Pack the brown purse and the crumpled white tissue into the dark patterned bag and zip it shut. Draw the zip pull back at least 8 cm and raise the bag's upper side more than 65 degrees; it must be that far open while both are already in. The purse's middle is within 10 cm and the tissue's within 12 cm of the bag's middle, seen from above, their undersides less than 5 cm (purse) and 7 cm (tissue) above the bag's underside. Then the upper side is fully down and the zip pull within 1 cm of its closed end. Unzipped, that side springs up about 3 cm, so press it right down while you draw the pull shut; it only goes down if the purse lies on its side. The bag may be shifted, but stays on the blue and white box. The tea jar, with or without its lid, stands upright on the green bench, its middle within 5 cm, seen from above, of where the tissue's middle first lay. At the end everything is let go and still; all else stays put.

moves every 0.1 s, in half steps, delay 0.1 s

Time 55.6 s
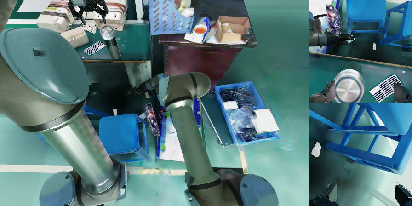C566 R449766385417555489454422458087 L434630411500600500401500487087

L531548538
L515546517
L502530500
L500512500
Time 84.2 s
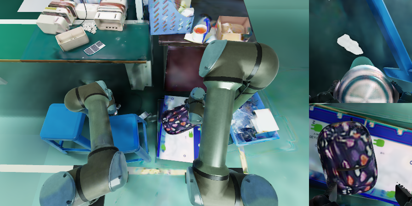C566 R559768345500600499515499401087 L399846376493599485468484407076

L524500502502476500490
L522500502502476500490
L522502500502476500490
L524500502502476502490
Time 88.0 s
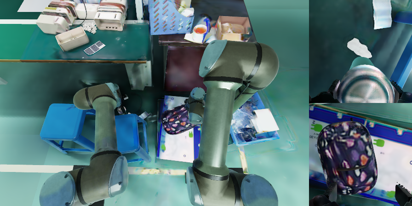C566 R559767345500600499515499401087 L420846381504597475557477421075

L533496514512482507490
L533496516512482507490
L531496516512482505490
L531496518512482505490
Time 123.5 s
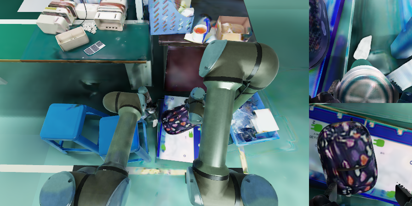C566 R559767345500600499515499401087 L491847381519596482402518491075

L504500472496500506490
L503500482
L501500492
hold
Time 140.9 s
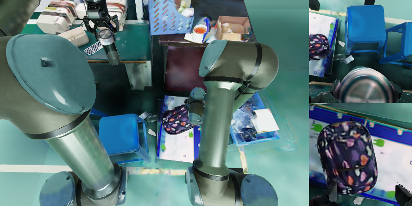C566 R559767345500600499515499401087 L441638396497599483400496491075

L478514601
L481518595
L488536559
L494550530
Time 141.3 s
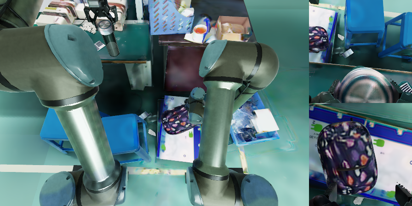C566 R559767345500600499515499401087 L438641413497599483400496491075

L498552504
L500542504
L500524500
L500512500
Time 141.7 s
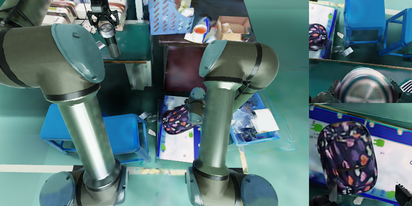C566 R559767345500600499515499401087 L437649413497599483400496491075

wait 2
L498508500
L498512502
L498514502
L500512502
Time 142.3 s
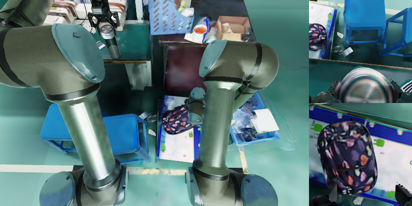C566 R559767345500600499515499401087 L437650413497599483400496491075

L500508502500500500514
L500508502500500500513
L500508500498500500513
L500506500498500500510
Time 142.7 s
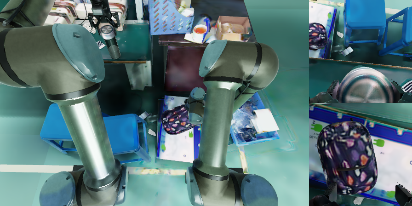C566 R559767345500600499515499401087 L437651414497599483400496491088

hold
hold
L500492500
L500480500
L500458496
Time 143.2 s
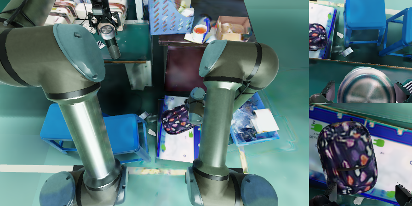C566 R559767345500600499515499401087 L437650414497598483400496491088

L500442496
L500428494
L498424494
L498436494
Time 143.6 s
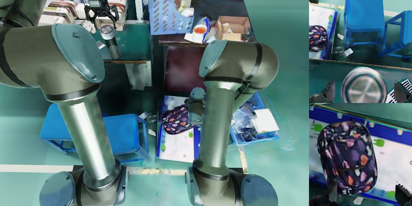C566 R559767345500600499515499401087 L437639413497598482400496491088

L498448496
L500472498
L500486498
L500496498
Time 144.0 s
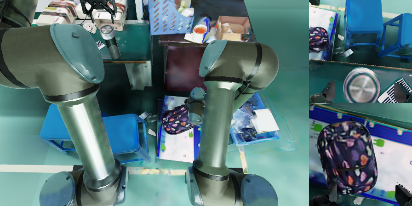C566 R559767345500600499515499401087 L437633412497598482400496491088

hold
hold
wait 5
R482514499500502500476
R462530495500504500476
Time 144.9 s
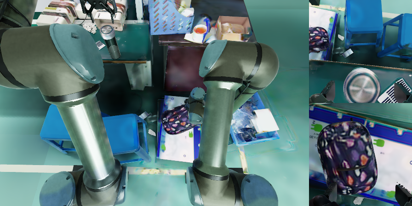C566 R559768345500600499515499401087 L437633412497598483400496491088

R430556493498510500477
R413572489498514500493
R395588488496518500500
R389594486498520500500
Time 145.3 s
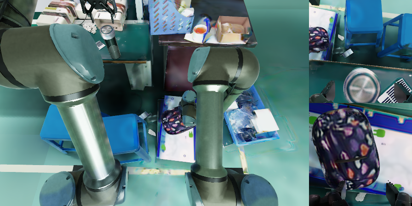C566 R544780343500600498507498400063 L437633412497598483400496491088

R385596485496520500500
R383596483496520500500
R383596485496518500500
R385596485498518500500
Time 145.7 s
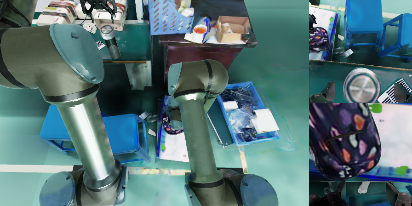C566 R523797341500600496494496400064 L437633412497598483400496491088

R395600486496518500500
R403604487496518500500
R421610490496516502500
R432612491496512502500
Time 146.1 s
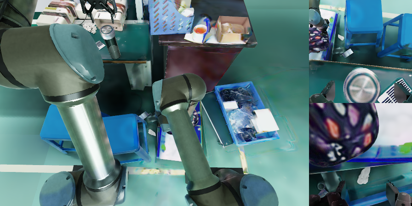C566 R505815340499600495484495402064 L437633412497598483400496491088

R452614492496510502500
R461612491496508502500
R472612494496508502500
R476610496496508502500
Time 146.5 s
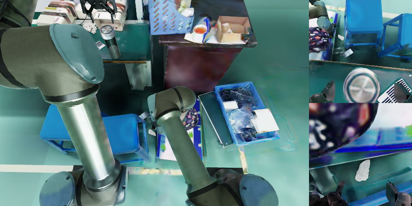C566 R498835339497600492478492403064 L437633412497598483400496491088

R480608497496506502500
R482604495498506502500
R486582495
R490562495498504500500
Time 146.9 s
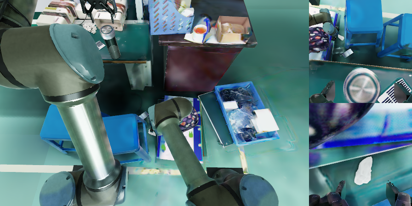C566 R494854339496600491474490404064 L437633412497598483400496491088

R494530496
R496514498
hold
hold
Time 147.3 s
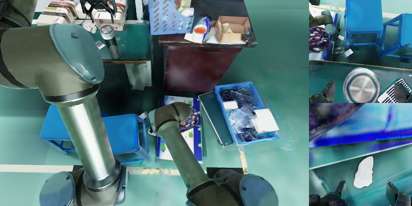C566 R494857339496599490473490404064 L437633412497598483400496491088

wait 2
R498520496
R496540494
R495560492502502500500
R495564492
R495568492
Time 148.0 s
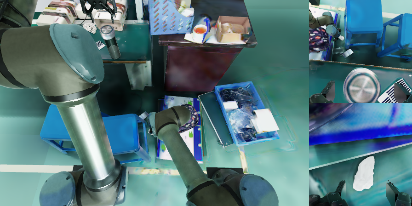C566 R493866338496600491473490404064 L437633412497598483400496491088

R494566494502502500500
R495564492
R494560494
R496550494
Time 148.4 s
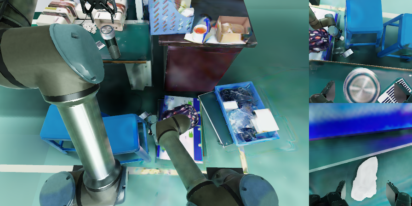C566 R492878336496600492472491404064 L437633412497598483400496491088

R496540496
R498530496
R498528498
R498524496
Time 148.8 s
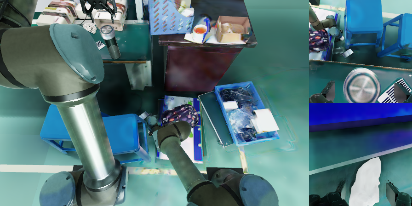C566 R491884336496600492472491404064 L437633412497598483400496491088

R498524498
R498514498
R500508500
hold
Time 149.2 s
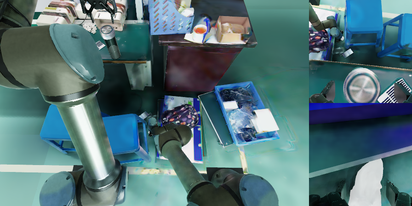C566 R491887335496600492472491404064 L437633412497598483400496491088

hold
hold
hold
R502500498502500498460
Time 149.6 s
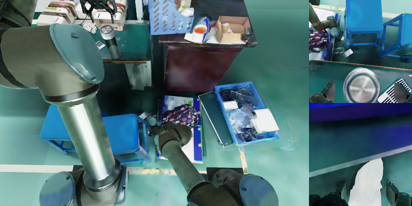C566 R491887336496600492472491404064 L437633412497598483400496491088

R502500498502500498460
R500500500500500500460
R498496506500500500460
R500498502500500500463
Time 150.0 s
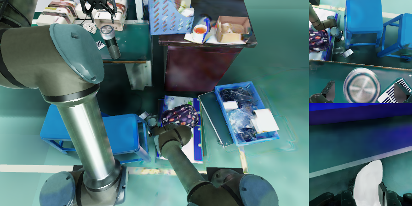C566 R491887336496600492472491404037 L437633412497598483400496491088

R502500498500500500463
R498498504500500500463
R498498504
hold
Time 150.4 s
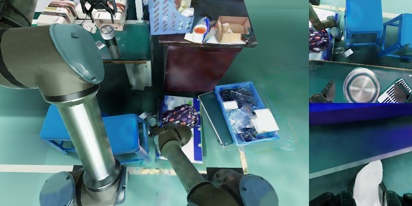C566 R491887335497600492472492404037 L437633412497598483400496491088

hold
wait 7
R500482502
R500462504
R500434504
